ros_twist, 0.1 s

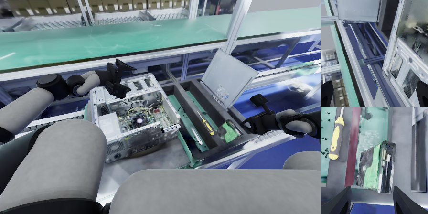R 410 -317 232, 55 23 -81, 39 -92 1, 45. L 517 184 383, 56 -72 -41, -25 32 -91, 89. Base. Camera 63 62 693, 69 0 -72, 0 -100 0

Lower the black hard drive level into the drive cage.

right_twist: {linear: {x: 0.009, y: -0.012, z: -0.027}, angular: {x: 0.11, y: 0.10, z: -0.03}}
right_gripper: {position: 0.045}
left_twist: {linear: {x: 0.000, y: 0.000, z: 0.000}, angular: {x: 0.00, y: 0.00, z: 0.00}}
left_gripper: {position: 0.089}
cmd_vel: {linear: {x: -0.001, y: 0.003}, angular: {z: 0.00}}
